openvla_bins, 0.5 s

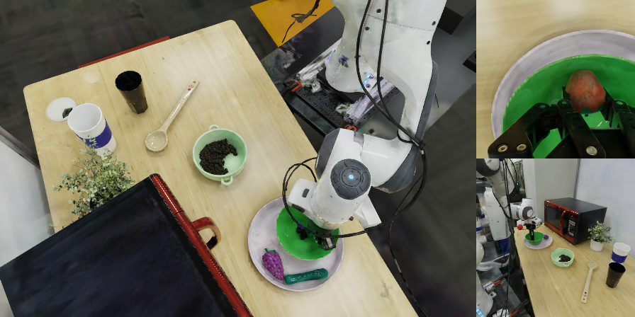R 195 188 921, 1 44 90, 28 86 -43, 36. Camera 940, -1 -45 -89

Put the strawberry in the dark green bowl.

128 128 128 128 128 128 16
